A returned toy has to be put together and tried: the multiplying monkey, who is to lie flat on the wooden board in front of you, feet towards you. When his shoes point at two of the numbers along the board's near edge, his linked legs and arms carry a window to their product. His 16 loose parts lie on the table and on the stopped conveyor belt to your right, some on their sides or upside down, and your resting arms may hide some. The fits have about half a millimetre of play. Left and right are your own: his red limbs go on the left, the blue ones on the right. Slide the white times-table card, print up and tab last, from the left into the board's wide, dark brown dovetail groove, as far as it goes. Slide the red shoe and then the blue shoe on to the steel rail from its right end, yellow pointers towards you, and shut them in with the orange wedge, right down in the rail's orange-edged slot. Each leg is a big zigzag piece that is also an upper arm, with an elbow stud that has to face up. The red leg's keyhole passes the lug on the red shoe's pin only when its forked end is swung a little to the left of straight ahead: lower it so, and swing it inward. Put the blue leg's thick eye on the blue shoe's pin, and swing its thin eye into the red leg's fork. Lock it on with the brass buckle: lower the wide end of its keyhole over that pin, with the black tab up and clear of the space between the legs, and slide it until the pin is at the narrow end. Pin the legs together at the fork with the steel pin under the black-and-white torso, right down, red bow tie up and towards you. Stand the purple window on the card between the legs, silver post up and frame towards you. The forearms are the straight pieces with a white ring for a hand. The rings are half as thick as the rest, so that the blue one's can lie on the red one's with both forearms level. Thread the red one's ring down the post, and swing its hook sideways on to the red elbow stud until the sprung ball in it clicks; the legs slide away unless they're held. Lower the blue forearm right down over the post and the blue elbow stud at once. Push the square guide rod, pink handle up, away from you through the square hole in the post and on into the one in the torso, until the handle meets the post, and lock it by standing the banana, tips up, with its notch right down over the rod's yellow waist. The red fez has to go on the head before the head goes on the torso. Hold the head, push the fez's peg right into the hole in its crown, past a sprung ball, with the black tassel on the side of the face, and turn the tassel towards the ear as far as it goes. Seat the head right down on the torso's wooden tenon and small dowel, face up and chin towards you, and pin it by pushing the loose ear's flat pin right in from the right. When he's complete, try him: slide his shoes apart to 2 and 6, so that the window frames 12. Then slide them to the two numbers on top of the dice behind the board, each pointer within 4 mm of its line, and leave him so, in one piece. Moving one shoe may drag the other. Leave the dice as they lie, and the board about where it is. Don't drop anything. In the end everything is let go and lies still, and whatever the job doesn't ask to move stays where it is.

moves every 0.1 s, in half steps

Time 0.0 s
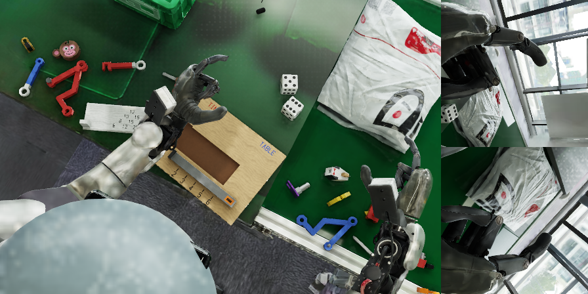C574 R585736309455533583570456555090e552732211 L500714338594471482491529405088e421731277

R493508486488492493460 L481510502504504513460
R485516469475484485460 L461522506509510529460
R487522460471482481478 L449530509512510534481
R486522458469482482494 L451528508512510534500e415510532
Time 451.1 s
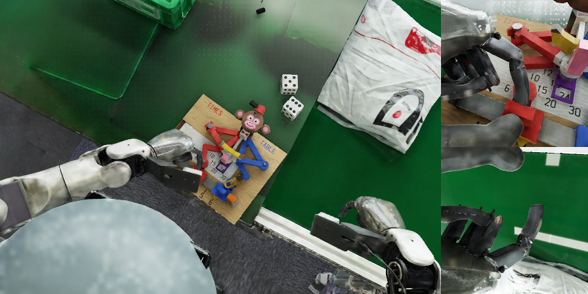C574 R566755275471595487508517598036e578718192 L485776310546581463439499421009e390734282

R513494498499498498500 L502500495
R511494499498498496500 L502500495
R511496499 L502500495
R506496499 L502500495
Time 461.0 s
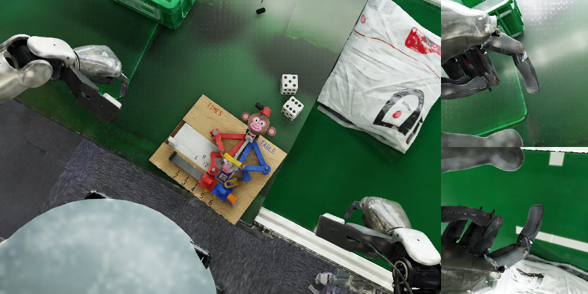C574 R569754275473595485507517598037e580716192 L437749347503595469420483442038e362704311

hold
hold
hold
hold
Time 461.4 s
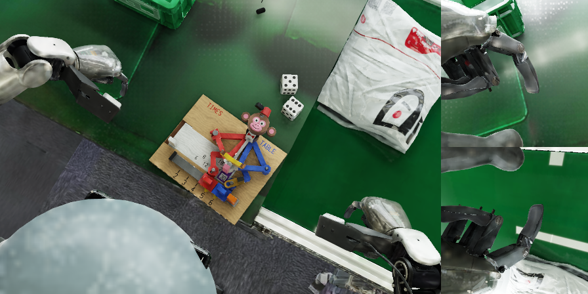C574 R569754275473595485507517598037e580716192 L437749347503595469420483442038e362704311

hold
hold
hold
hold
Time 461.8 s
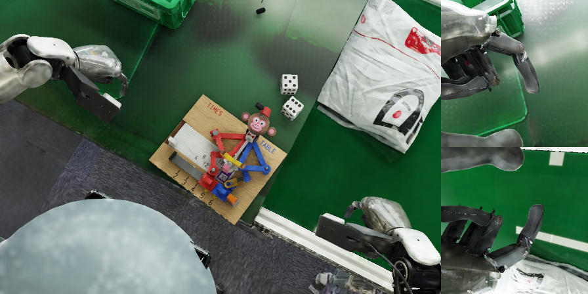C574 R569754275473595485507517598037e580716192 L437749347502595469420483442038e362704312

hold
hold
hold
hold
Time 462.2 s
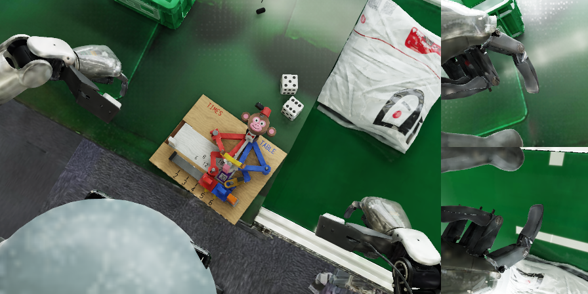C574 R569754275473595485507517598037e580716192 L437749347502595469420483442038e362704312

done
